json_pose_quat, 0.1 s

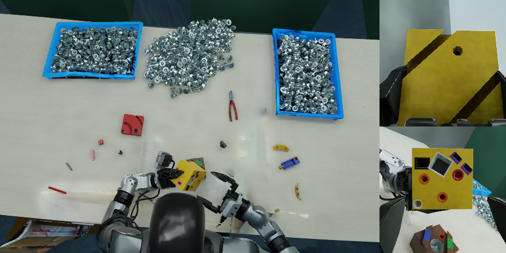R 181 -59 166, 45 89 4, 81 -43 41, 81. L 214 2 164, 16 -81 57, -12 55 82, 72. Camera 42 -8 1158, 31 1 -95, 7 -100 1
{"right": {"position": [0.181, -0.059, 0.166], "rotation": [0.240, -0.504, -0.477, -0.679], "gripper": 0.081}, "left": {"position": [0.214, 0.002, 0.164], "rotation": [0.880, 0.464, 0.042, 0.089], "gripper": 0.072}}

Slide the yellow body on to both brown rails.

{"right": {"position": [0.182, -0.058, 0.165], "rotation": [0.242, -0.504, -0.476, -0.679], "gripper": 0.082}, "left": {"position": [0.214, 0.001, 0.169], "rotation": [0.885, 0.456, 0.038, 0.089], "gripper": 0.031}}
